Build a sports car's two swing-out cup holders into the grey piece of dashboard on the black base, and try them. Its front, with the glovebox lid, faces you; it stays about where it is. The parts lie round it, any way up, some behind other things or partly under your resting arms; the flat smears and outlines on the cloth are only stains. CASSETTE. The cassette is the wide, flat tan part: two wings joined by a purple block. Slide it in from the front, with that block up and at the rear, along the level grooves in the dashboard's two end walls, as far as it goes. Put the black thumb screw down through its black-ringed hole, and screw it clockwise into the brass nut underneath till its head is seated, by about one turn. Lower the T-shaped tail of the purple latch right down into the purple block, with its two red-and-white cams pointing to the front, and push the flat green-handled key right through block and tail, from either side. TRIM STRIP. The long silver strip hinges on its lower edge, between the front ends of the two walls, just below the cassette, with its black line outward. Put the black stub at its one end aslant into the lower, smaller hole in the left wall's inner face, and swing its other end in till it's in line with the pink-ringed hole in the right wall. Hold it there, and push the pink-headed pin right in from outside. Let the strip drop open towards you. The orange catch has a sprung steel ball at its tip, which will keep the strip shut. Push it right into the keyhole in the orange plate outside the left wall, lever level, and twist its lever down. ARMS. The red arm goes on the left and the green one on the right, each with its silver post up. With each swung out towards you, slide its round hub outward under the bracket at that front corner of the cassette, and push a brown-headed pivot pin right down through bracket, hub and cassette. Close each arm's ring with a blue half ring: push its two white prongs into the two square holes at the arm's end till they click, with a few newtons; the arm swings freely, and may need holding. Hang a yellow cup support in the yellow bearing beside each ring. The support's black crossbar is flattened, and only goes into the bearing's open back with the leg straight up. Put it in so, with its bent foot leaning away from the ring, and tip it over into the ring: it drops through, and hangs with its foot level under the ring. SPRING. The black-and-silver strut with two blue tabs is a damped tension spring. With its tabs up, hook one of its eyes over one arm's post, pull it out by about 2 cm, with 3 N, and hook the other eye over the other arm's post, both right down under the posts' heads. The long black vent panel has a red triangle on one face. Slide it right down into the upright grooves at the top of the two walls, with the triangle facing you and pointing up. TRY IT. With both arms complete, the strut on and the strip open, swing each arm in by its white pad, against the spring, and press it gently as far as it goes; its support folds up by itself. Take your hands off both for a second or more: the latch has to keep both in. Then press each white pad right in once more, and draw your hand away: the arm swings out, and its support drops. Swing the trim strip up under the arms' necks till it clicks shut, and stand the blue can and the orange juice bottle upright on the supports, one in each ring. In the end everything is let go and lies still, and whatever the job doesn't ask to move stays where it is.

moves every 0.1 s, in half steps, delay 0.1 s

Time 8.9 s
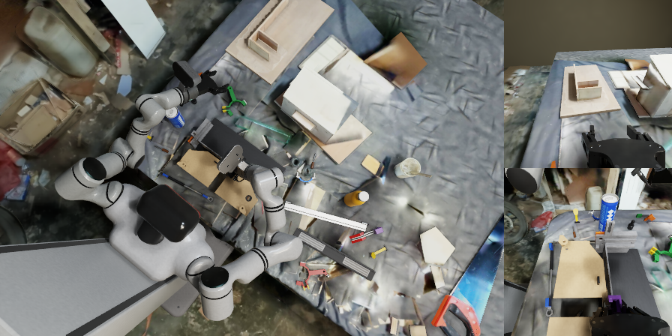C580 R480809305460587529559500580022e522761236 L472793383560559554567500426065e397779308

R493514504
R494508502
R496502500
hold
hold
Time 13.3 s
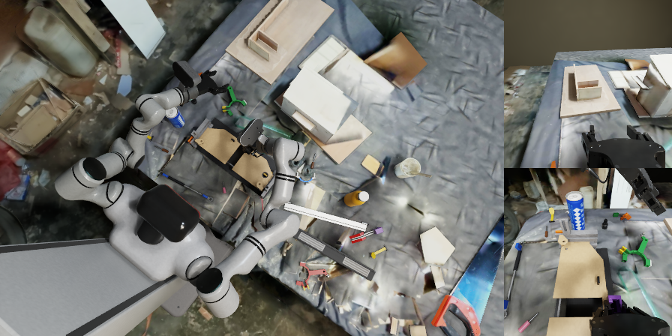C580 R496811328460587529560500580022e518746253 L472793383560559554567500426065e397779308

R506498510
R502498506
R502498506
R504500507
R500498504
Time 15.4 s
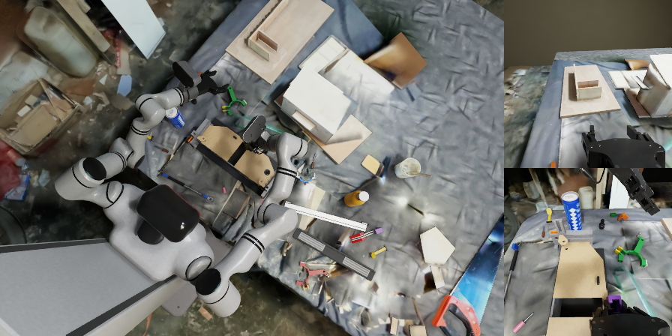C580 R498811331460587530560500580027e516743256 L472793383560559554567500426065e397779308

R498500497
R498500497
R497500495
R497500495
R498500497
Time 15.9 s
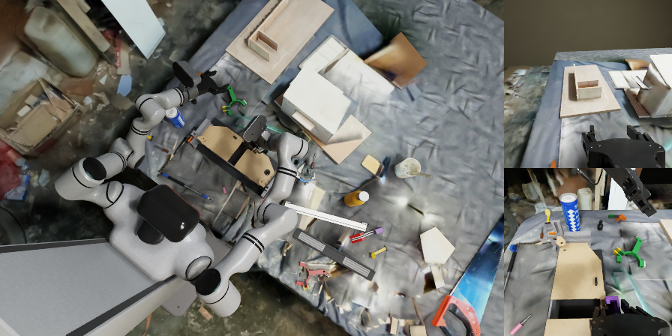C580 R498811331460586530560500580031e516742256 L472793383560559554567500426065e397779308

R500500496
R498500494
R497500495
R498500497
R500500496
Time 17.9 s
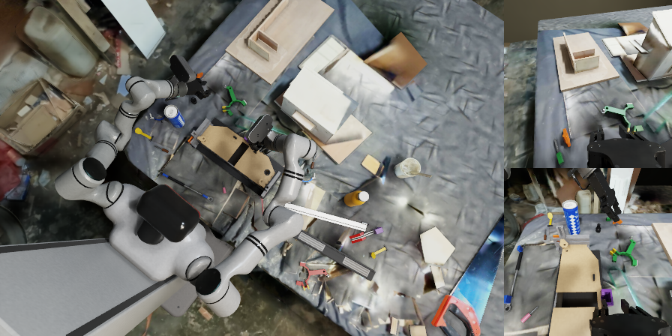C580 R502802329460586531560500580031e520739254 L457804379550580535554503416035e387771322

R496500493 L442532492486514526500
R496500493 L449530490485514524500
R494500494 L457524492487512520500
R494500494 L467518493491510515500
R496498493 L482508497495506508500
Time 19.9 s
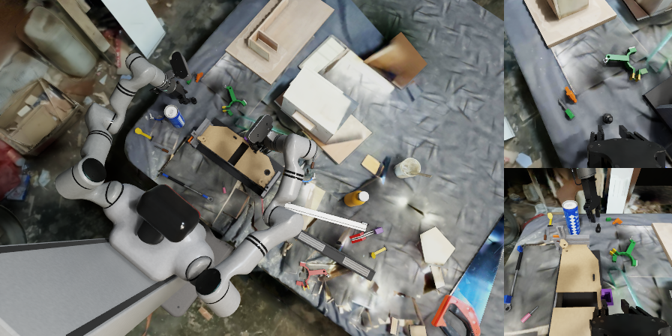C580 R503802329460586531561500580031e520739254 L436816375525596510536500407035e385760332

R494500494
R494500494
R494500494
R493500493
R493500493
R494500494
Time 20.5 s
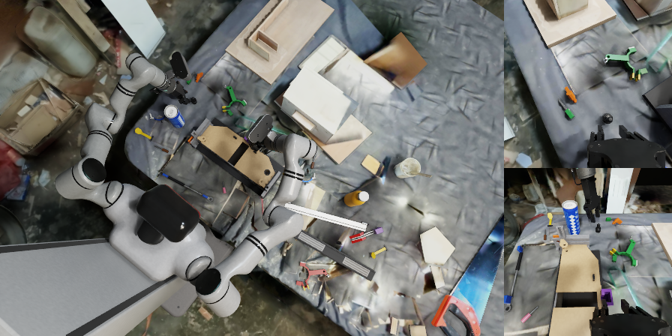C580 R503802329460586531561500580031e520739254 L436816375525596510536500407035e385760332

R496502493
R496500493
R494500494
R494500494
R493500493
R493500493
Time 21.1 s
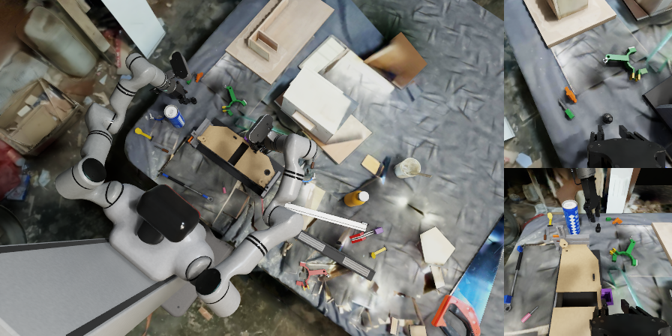C580 R503802329460586531561500580031e520739254 L436816375525596510536500407035e385760332

R494500494
R496502493
R496500493
R494500494
R494500494
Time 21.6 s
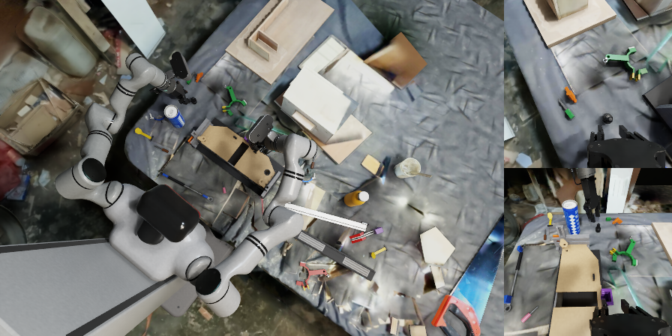C580 R503802329460586530561500580031e520739254 L436816375525596510536500407035e385760332

R494500494
R494500494
R494500494
R496500493
R498500497
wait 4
L511518498498504501500
L521534499497510499500
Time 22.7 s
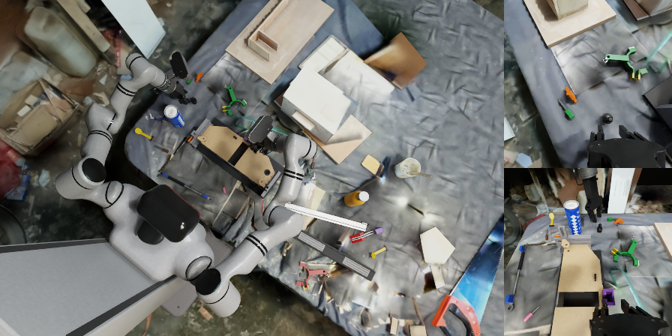C580 R502802328459586530560501580031e520739254 L436817375524597509536500407035e385760332

L516524499499506498500
L510520501
L508526502
L503520501
L503516501
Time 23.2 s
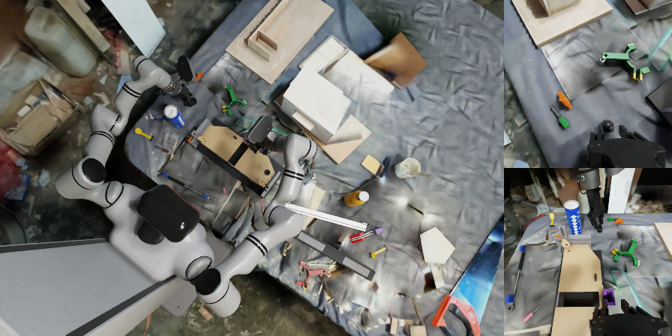C580 R502802328459586530560501580031e520739254 L440823375525596507532499405035e387761331

L504518502
L503520501
L501512502
L501512502
L503514501
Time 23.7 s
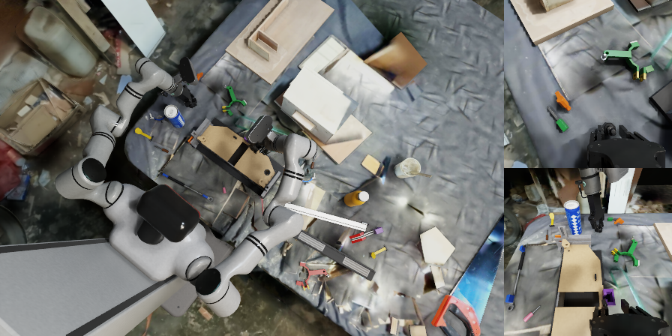C580 R502802328459586530560501580031e520739254 L441826375525596507532499405035e388762330

L503516501
L504516502
L501512502
L500504500500500500465
L500502500500500500465
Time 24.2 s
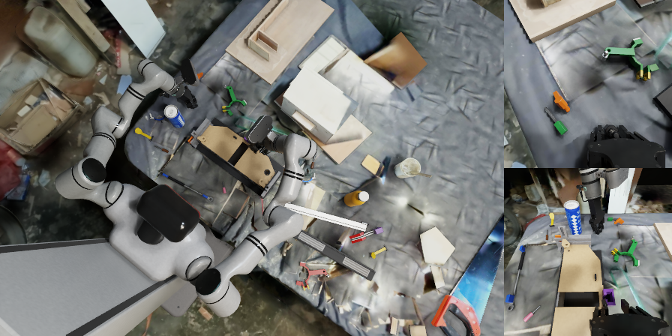C580 R502802328459586530560501580031e520740253 L441830375525597507532499405029e389763330

L500502500500500500478
L500500500500500500479
L500500500500500500479
L500502500500500500479
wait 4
R488488496513496506500 L500480500
R477474493527492513500 L502460499499500498490
R478474488530492517500 L514448484491498487490
R481474489530492517500 L522450467483498477490
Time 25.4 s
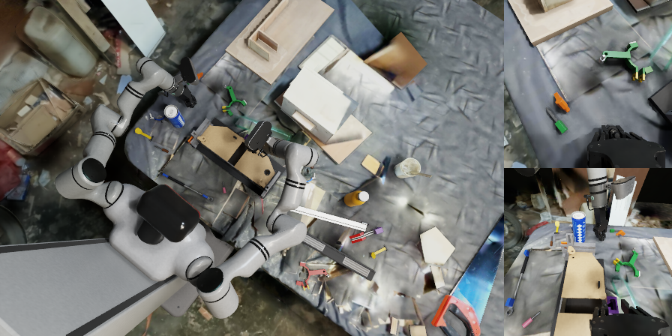C580 R498798327453579538556494583031e523746247 L442825374527596506532497405022e388762330

R476472489531492518500 L525454458480498472490
R474474488531494518500 L526456455478498469490
R474474488530494517500 L525456453476498470490
R475472490528492518500 L525456453476498470490
R473472491529492519500 L526454452478498469490
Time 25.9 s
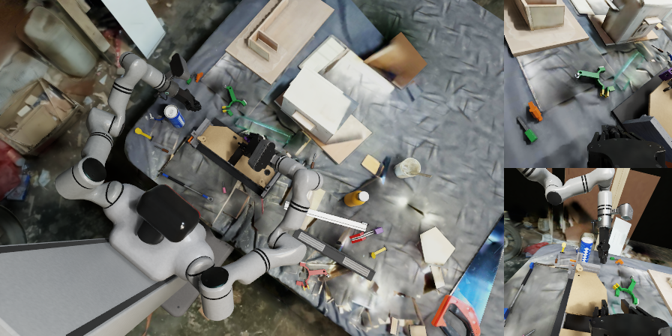C580 R492791325439558553551478583031e524759235 L449813363551585489529470409022e385763329

R473472491529492519500 L525458451476498470490
R472472489529492519500 L526456452476498470490
R472470489529492519500 L526456452476498470490
R472472489529492519500 L526456452476498470490
R472470489529492519500 L526456452476498470490
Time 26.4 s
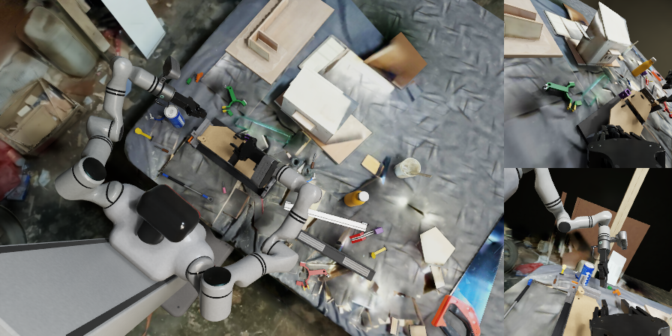C580 R485782322426531560548462579031e519767229 L456801351572564474519446418022e383767325

R472470489529492519500 L526456452476498470490
R474470488529492519500 L526454452476498470490
R474470488529492519500 L526454452478498469490
R472470489529492519500 L526454452478500469490
R482482495515494512500 L525454451476500470490e501526461
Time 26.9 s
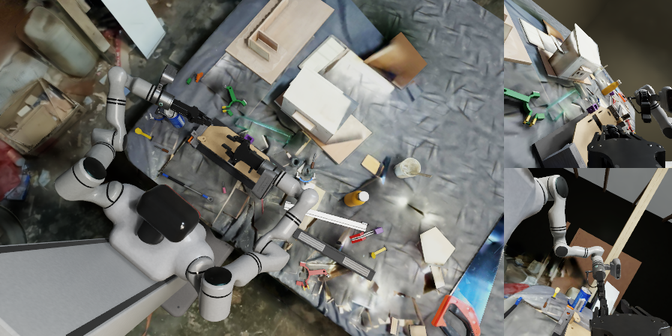C580 R478775319419502559549448570031e513772229 L463789339586536465502427431022e385774318

R492494498503498505500 L526454452476498470490e501528457
R500496500 L522460457477498472490
Re509496492 L520466464480498477490
Re512496492 L516470473485498481490
R506500501 L509482485491498489490
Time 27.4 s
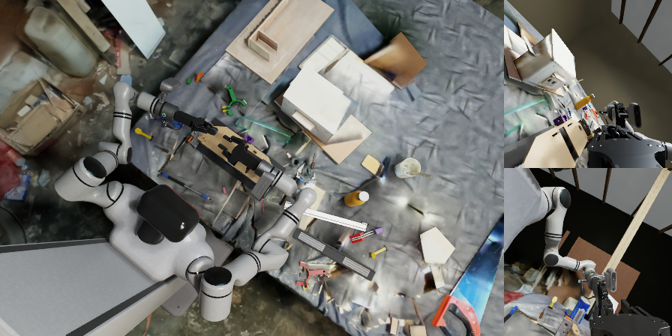C580 R476773319418496557550447569031e512772230 L469779328592507461484417446022e387780309

L507486488492500491490e491506487
L507484488494500490490e487506487
L506486487495498492490
L505488490495498492490
L505490490493500493490
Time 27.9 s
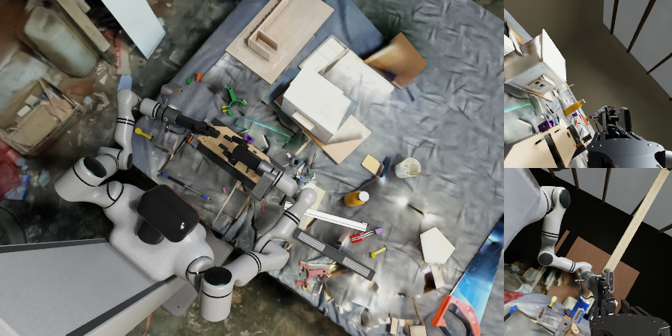C580 R477773319418496557550447569031e513772230 L472775324592497462477416451022e387781304

L505490490494500494490
L505488490496500493490e486504490
L504488491496500493490e480502491
Re510496494 L499496498
Re510496494
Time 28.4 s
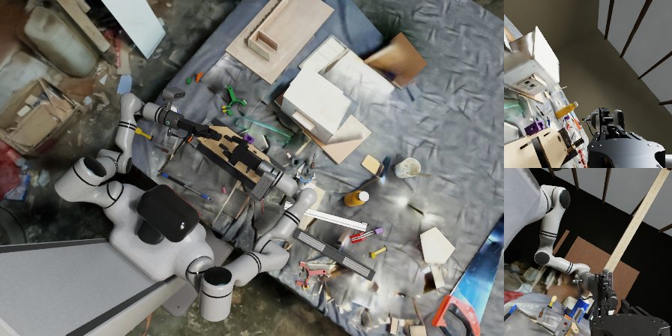C580 R477773319418496557550447569031e513772230 L473772321592490462472415455022e386782302

hold
hold
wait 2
R490502506
R484502512498500501500
R481502512
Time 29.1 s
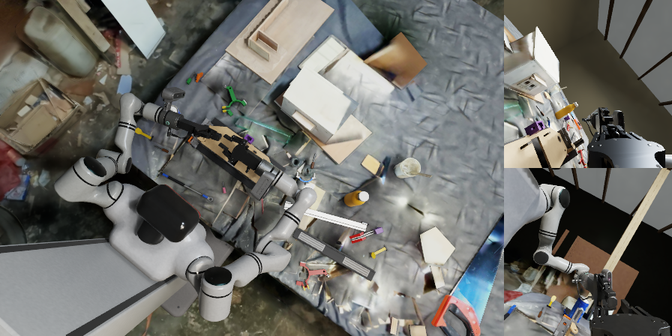C580 R476773320418496558551447568031e514771229 L473772322592490462472415455022e386782302

R485502510
R485502510
R485502510
R484500508
R484500508
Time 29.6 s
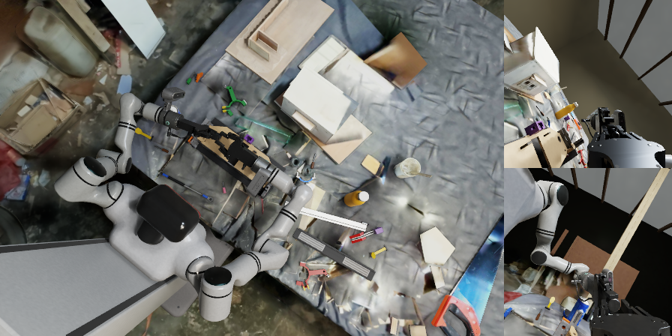C580 R473773322419496558551448568031e513772230 L473772322592490462472415455022e386782302

R487500506e507496496
R492502503497500499469e508496495
R504498502500500500469
R502500499500500500479
R502500499500500500479
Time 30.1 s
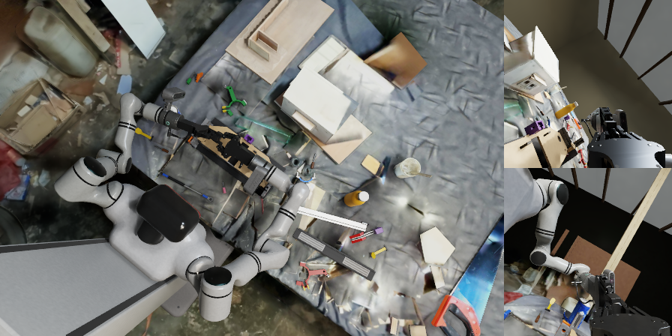C580 R471773323418497557550448569022e513772230 L473772321592490461472415455022e386782302

R502500499500500500479
hold
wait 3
L499500503500498500514
L499498503500498500508
L499500503500500500506
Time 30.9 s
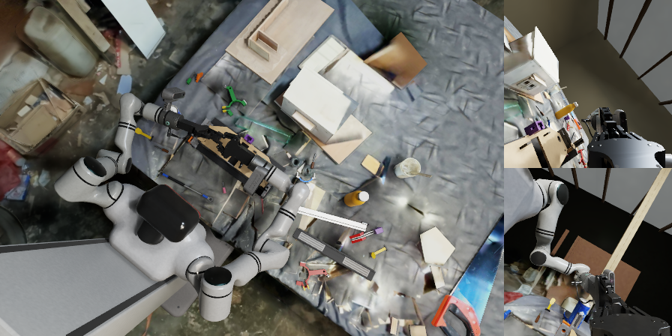C580 R471773323418497557550448569022e513772230 L473772322592490462472415455026e386782302

L501502494
L501500494
L501500494
L478502502
L455504512
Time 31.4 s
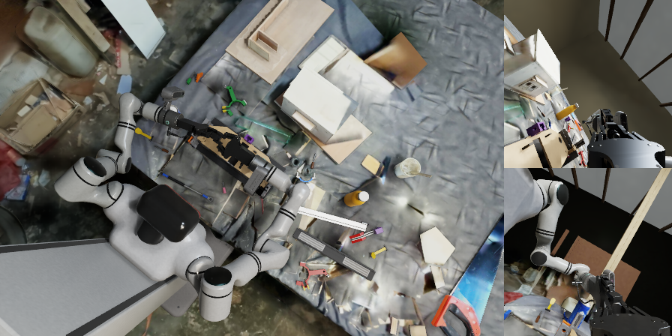C580 R471773323418497557550448569022e514771230 L472772323592489462472415455030e385782302

R516512492491498487490 L444506519
R532522484483496470490 L444508519
R539524480482496461490 L466506510
R539526480482496461490 L490502499e481496503
R539526480482496464490 L500500493e486498500
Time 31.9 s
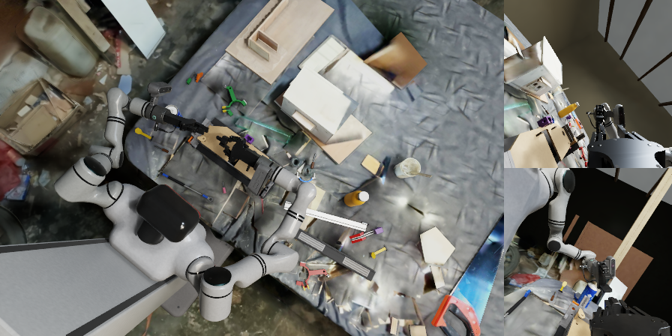C580 R477777320418519555539448576022e520766228 L461773327592489462472415455030e379780306

R538524478482496464490
R538524478482494461490
R538524478482494461490 L500502496
R539524480482494464490 L500502496
R540524477482494464490
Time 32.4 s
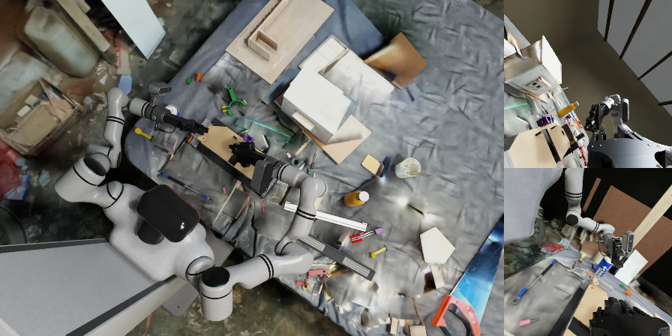C580 R487784314428553545520453586022e530754229 L461773327592490462472415455030e378780306

R541524479482494464490
R539522480481494462490
R539522480481496462490
R539520480483494463490 Le486498500
R540522477482494464490 Le486496500
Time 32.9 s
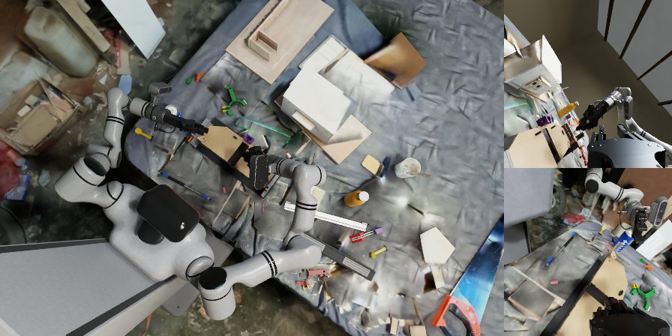C580 R497791309448580531503466594021e533742234 L461774326592490462472415455030e377780306

R538522478482494464490
R539520480482494464490
R539520480482494464490
R536518482482494469490
R531516485484496472490
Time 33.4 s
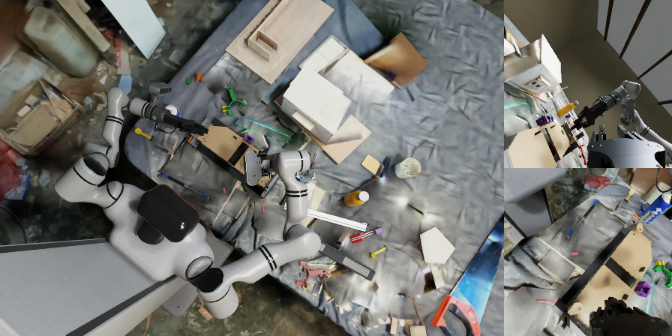C580 R507797303475596514490483598021e532734241 L461774326592490462472415455030e376779306

R521514489488498477490
R510508494494498487490
R508506495495498492490
R511508491494498490490
R511508491492496488490
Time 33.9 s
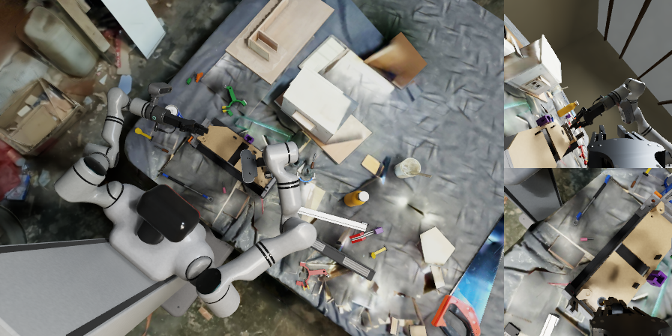C580 R512799301490599505487493599021e529730246 L461774326592490462472415455030e376779306

R510508494492496488490
R508508495495498489490 Le488498500
R510508494495498489490 Le487496501
R506504494496498493490
R501502497
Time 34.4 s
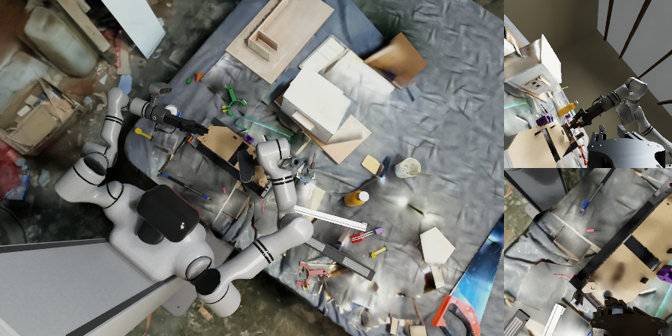C580 R515801299499600500485499599022e528730248 L461774326592490462472415455030e374779307

hold
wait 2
R501502497499454498490
R500502500499408498490
R498498501500398500490
R498496501501398502490
